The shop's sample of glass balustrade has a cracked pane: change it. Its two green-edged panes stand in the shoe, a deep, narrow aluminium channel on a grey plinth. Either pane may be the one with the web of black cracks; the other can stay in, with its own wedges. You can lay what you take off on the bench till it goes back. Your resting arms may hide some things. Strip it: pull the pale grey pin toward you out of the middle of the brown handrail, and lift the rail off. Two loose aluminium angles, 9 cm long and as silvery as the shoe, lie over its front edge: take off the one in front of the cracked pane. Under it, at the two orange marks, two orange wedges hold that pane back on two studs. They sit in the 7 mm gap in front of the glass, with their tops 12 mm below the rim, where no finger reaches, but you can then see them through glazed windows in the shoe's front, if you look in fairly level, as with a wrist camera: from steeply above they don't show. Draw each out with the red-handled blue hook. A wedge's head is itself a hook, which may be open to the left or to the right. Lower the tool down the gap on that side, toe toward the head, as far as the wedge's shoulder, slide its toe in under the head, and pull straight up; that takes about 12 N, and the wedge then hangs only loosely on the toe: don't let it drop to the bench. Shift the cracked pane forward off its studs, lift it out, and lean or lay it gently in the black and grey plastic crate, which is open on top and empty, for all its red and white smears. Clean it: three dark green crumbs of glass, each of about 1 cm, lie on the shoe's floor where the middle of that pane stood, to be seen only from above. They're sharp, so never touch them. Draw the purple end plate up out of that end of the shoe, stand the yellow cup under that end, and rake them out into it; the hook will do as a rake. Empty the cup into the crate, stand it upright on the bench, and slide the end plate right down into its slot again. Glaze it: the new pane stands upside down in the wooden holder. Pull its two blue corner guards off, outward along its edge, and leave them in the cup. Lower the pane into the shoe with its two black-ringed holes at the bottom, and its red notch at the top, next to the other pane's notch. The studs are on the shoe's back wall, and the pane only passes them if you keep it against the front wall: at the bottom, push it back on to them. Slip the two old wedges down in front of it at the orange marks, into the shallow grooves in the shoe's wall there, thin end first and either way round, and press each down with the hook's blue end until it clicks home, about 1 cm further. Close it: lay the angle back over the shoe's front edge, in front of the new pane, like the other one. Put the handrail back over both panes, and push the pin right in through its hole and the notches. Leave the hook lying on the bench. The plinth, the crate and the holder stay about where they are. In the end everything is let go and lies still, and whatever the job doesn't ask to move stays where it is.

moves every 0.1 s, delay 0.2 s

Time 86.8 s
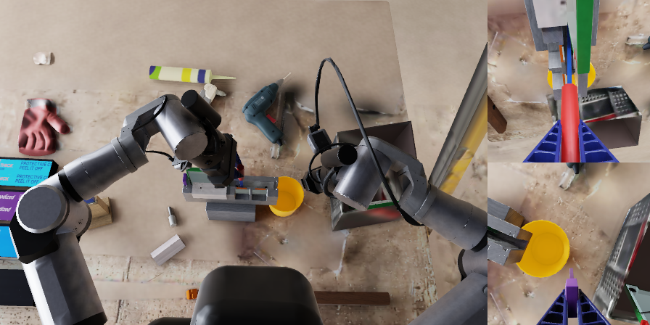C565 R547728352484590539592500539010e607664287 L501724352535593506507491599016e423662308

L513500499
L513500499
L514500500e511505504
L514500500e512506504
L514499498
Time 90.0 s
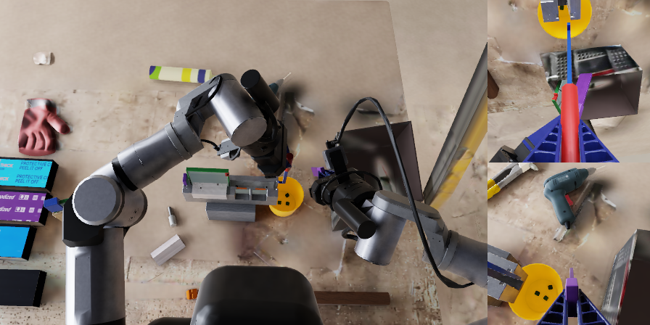C565 R549722354472560575593498536010e619661268 L528705352539592510505487599016e444656310

R503498498510499509491 L494501491518502489490e449513494
R503500497508498508492 L494502490519502489490e453515492
R503498499508498508492 L494502488520502489490
R504500499506499508492 L493503488520502490490
R504498500506499509492 L492506487518503493490
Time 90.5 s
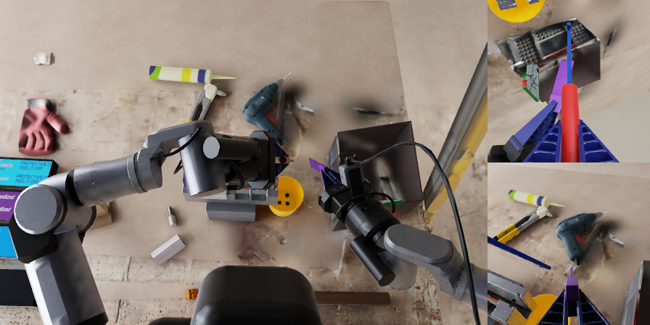C565 R549719354461538584591507540010e623660257 L526703351557572541498452587016e422660306

R504498501506498509492 L492506488517503494490
R502498502502498511492 L491506489518503494490
R499497503499499513492 L489508488518503496490
R496498504495500508492e501508499 L489508488518503497490
R493501504491501504492e499501505 L488508489518503497490e480541484
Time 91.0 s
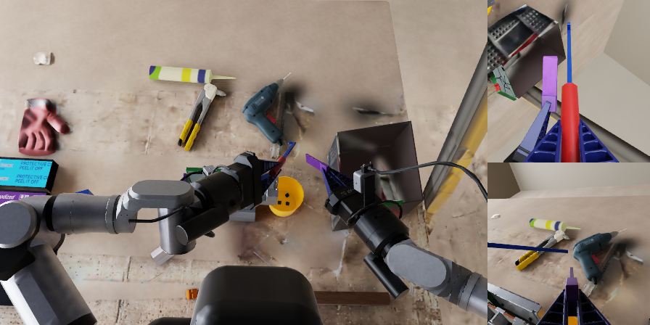C565 R549716354451524584587524543010e624662254 L521704347566543562494421561016e406673299

R491498504492501502492 L485509489518503498490e479543479
R491499503492501500492 L484510489518503499490
R491500502491501499492 L482511488519503501490
R492499502492502498492 L481513488520503503490
R492500503492502498492 L479515487520504505490
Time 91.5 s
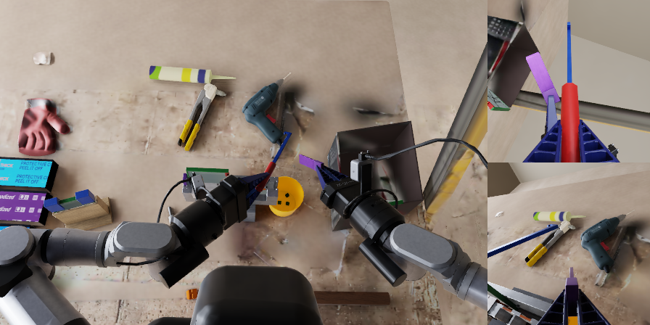C565 R545717356453536580587532537010e623661258 L514706343570518569496405530016e397688289

R490501502491501498492 L477516487520504506490
R490501503490502496492 L474516489519503507490e481521455
R489501504489503495491 L473518489518502508490e484520452
R486502504487503495491 L471518490518502509490
R485502505486503494491 L471520489517503510490
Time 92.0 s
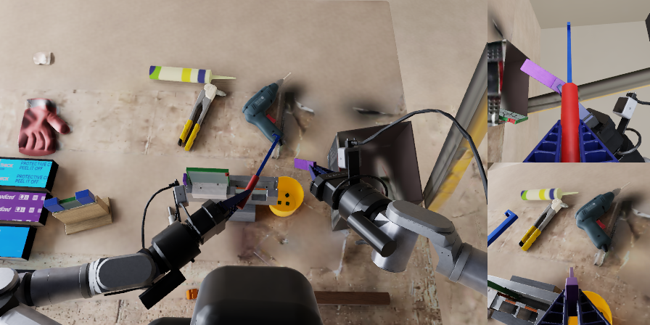C565 R541718356459554574591532527010e618659268 L503712335575499566508401490016e388698269

R480504506481504490491 L468521489517502512490
R476506507476506487492 L464523487518502514490e485473483
R473505508475506487492 L456531480522504518490e481451497
R475507508475506486492 L451536474523506520490e484449499
R480509507478506486492 L449540473520506521490e490459496
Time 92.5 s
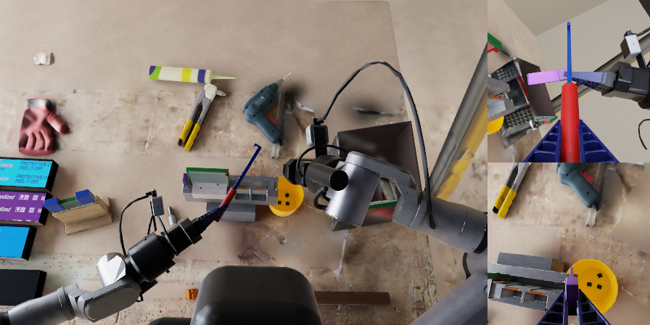C565 R529723358482588545598518506010e597660293 L485723327580495560529416454016e381694254

R484510506481506488492e434504532 L451539475517505519490
R491509503486505491492e451505520 L452539475515504517490
R494507501490503494492 L452540475514503517490
R499503501495501497492 L453541474512503517490
L454541474511504516490
